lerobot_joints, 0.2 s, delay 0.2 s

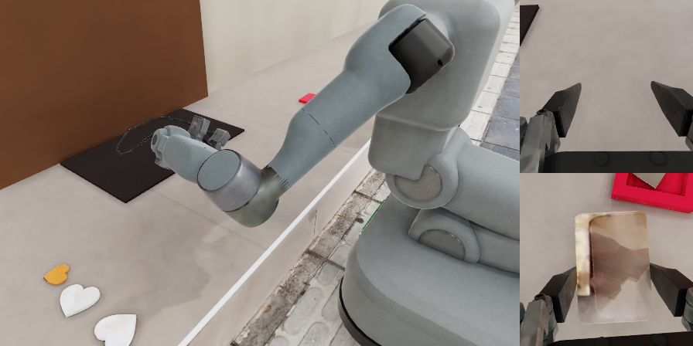R joints 20 -6 -86 99 69 -30 -15, 370 -496 66, 38 14 -92, 33 -94 -1, 70. L joints 27 -45 19 -75 -24 2 65, 481 91 86, 3 -81 -58, -100 -3 0, 71. Camera -149 814 686, 49 -67 -56, -81 -59 0
{"right_j1.pos": 20.2, "right_j2.pos": -6.1, "right_j3.pos": -86.5, "right_j4.pos": 98.7, "right_j5.pos": 68.7, "right_j6.pos": -29.8, "right_j7.pos": -15.1, "right_grip.pos": 69, "left_j1.pos": 26.7, "left_j2.pos": -44.7, "left_j3.pos": 19.3, "left_j4.pos": -75.1, "left_j5.pos": -23.8, "left_j6.pos": 2.3, "left_j7.pos": 65.1, "left_grip.pos": 70}

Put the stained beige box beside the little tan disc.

{"right_j1.pos": 16.8, "right_j2.pos": 0.6, "right_j3.pos": -90.3, "right_j4.pos": 85.3, "right_j5.pos": 68.6, "right_j6.pos": -20.8, "right_j7.pos": -20.5, "right_grip.pos": 52, "left_j1.pos": 26.7, "left_j2.pos": -44.7, "left_j3.pos": 19.3, "left_j4.pos": -75.1, "left_j5.pos": -23.8, "left_j6.pos": 2.3, "left_j7.pos": 65.1, "left_grip.pos": 71}
